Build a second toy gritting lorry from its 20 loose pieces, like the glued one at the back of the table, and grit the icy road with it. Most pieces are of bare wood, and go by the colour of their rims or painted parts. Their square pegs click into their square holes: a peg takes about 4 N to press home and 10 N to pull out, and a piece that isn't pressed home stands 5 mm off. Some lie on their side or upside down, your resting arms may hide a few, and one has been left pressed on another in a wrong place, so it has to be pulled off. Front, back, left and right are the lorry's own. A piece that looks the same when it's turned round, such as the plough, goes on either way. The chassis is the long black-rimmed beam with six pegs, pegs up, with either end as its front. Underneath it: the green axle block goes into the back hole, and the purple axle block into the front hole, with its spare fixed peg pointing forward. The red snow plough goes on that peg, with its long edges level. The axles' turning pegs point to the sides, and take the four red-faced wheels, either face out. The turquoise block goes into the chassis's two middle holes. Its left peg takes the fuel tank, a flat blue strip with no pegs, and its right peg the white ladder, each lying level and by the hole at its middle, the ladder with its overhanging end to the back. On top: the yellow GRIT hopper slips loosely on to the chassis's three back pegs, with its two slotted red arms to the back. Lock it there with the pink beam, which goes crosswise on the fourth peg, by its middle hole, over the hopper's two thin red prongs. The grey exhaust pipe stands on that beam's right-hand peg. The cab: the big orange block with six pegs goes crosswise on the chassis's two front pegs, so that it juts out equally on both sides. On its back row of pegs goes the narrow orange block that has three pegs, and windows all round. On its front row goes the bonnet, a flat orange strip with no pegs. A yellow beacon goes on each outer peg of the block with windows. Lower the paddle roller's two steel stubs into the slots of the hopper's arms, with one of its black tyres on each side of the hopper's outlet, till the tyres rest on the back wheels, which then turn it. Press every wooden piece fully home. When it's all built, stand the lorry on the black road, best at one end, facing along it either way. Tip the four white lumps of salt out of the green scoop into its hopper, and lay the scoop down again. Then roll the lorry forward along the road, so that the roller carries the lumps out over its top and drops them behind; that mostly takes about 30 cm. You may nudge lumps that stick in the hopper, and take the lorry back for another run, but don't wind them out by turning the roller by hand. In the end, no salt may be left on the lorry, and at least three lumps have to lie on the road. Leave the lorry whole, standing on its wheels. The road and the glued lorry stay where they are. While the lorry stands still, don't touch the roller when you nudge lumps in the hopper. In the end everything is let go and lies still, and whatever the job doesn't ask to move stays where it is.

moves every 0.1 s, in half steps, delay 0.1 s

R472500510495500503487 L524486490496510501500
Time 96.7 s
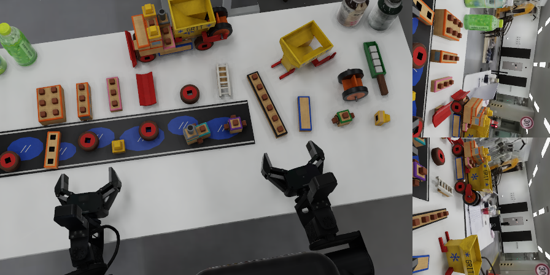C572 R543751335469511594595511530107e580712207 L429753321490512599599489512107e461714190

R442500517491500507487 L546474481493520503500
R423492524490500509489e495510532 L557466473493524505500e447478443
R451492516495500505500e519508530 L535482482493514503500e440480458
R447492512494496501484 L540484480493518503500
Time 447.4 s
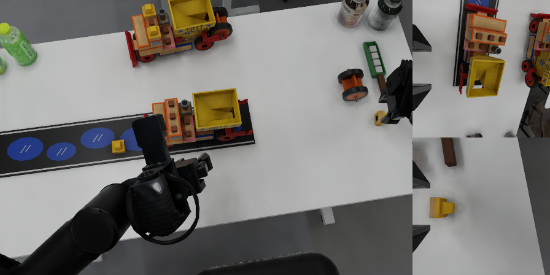C572 R611762356500600501498501400045e621654287 L493715311524582552592464514041e415697235

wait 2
R500518498500502502500
R500532498
R497538495498502502500
R492532497
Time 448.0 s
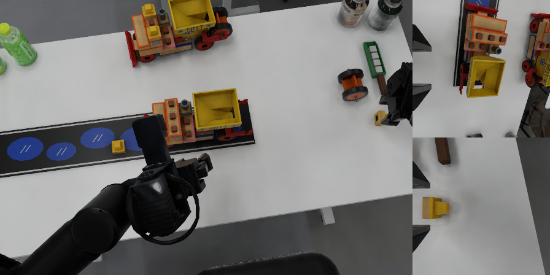C572 R612766356500600501496501400045e619656288 L493715311524582552592464514041e415697235

R494520499
R494516499
R492516499
R492518499
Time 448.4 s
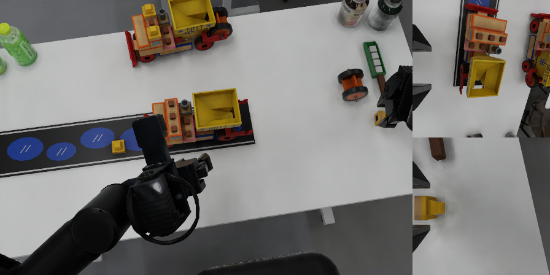C572 R612770356500600501496501400045e617659289 L493715311524582552592464514041e415697235

R492516499
R492516499
R492514499
R492512499
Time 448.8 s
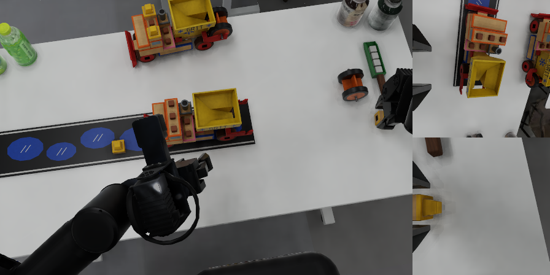C572 R612772356500600500496500400045e616660289 L493715311524582552592464514041e415697235

R492506499500500502460
R492504499500500502460
R492502499500500502466
R494502499500500500470
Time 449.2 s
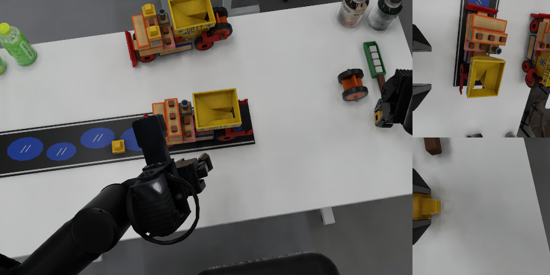C572 R612773356500600500495500400031e616661289 L493715311524582552592464514041e415697235

R494502499500500500470
R494502499500500502470
R494502499
R496502499
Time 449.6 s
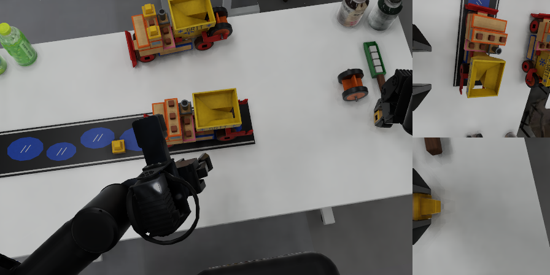C572 R611773356499600501495501400031e616661289 L493715311524582552592464514041e415696236

R496502499
R496502499
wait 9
R474490496495504515490 L506512511487508504500
R453478492493510529490 L513524522477514506500
R454470496493516533490 L514520537476516508500
R454468496492516535490 L517518535476516510500e508446588
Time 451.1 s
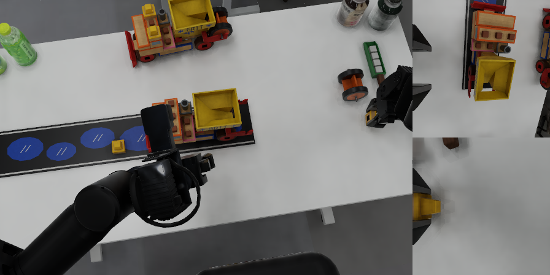C572 R604770355485599497491496401031e617661288 L495719312524589540594469512041e417695242

R452468496492514535490 L516518537476516510500e507436590
R456470495492514535490 L510518540478516513500
R456470497492516535490 L514520537476516510500
R456470497493516533490 L518520535474516510500e540444578
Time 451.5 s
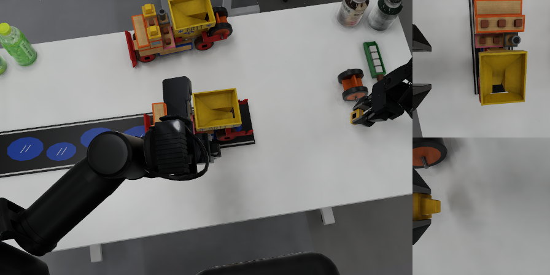C572 R591763353456590493482484403031e619662286 L498725318521596516597478504041e423684260

R454470495492514535490 L517522535474518510505e544434580
R454470495492514535490 L512520538478518513505
R458472495493514533490 L508508526489508508500
R454472495492514535490 L504498513
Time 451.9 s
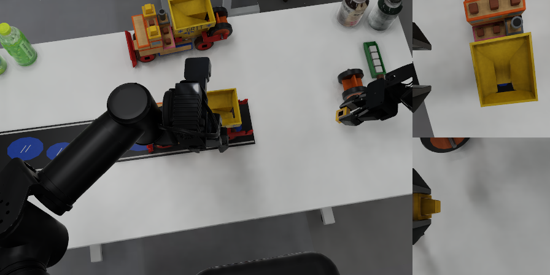C572 R581758352437577494478475406031e620664285 L501729323517599499599483497045e430676272

R454472495490514535490 L501496504e488464512
R457472493491514533490 Le484456514
R454472495492514535490 L493496505
R453472492492514535490 L497496504
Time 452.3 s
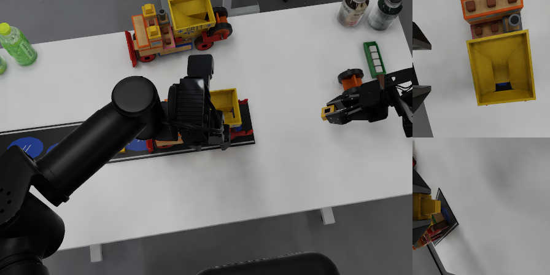C572 R571751351418558497477463410031e620667283 L501729324516599498599484497045e430671274

R453474492490514535490 Le490468509
R451470492490514535490 Le488458512
R450472494492514535490 L493498505
R449472492492514535490
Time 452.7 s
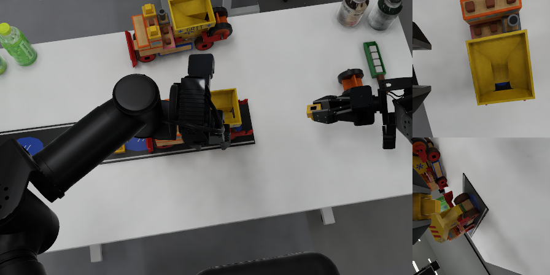C572 R559744350405532505479450416031e620672280 L501729324515599499599485497045e430667276

R449474490490512535490
R449472492492512535490 Le492466509
R450472494492514535490 Le492464509
R455474493490514535490 L493498503
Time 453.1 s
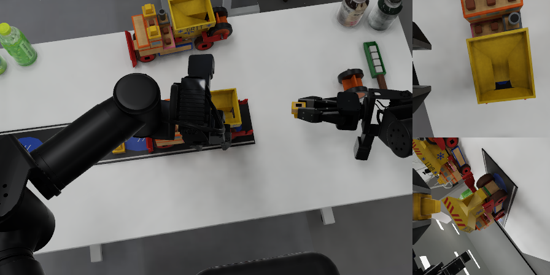C572 R549738349401507513485441421031e619677278 L501729324515599499599485497045e429665276

R466476496488514535490
R478478500487514532490
R495480505485516530490
R505480509483518530490 Le497478506
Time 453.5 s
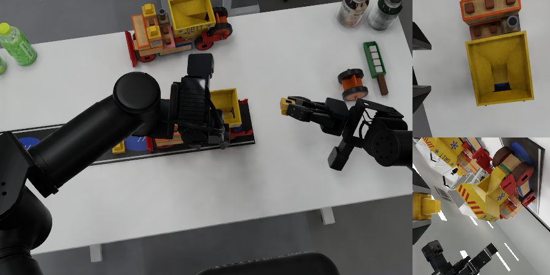C572 R544732350404485525492431429031e618682275 L501729324516599498599484497045e429662277

R511482510481518529490 Le497478506
R509482510481516529490 L496498501
R508482511483518530490
R508482511483518530490
